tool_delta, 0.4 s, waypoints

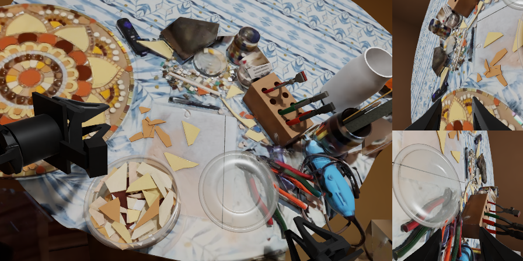R 286 510 63, -40 41 82, 7 -88 48, 39. L -60 450 220, 65 47 59, 4 76 -65, 32. Camera 629, 18 89 42, 98 -20 0

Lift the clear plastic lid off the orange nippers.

R503454512505502472490 L486492503503506509502
